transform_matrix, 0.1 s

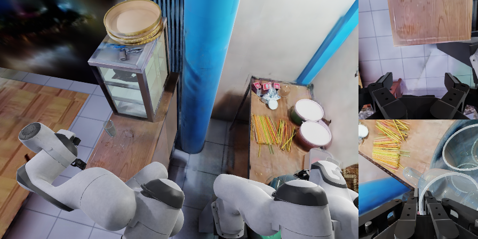R 141 -568 162, 56 11 -82, -81 -17 -57, 7. L 91 538 335, 2 2 -100, -26 -97 -2, 85. Camera -199 47 1207, 54 3 -84, 5 -100 0
right matrix: 0.202 -0.806 0.556 0.141 -0.979 -0.166 0.114 -0.568 0.001 -0.568 -0.823 0.162; gripper: 0.007
left matrix: 0.966 -0.256 0.021 0.091 -0.257 -0.966 0.017 0.538 0.016 -0.022 -1.000 0.335; gripper: 0.085

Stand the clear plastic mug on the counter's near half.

right matrix: 0.202 -0.804 0.560 0.143 -0.979 -0.165 0.116 -0.566 -0.001 -0.572 -0.821 0.200; gripper: 0.000
